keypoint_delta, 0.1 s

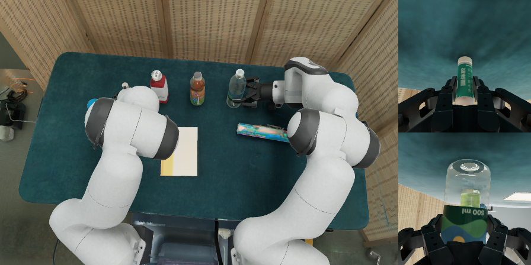R 171 1103 634, -93 34 16, -15 6 -99, 63. L -294 1133 654, -25 73 64, -93 0 -36, 24. Camera 1188, 1 93 38, 100 -1 0

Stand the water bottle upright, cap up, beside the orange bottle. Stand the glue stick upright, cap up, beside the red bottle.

R502503501500492521495498478 L502498499465500484531501511
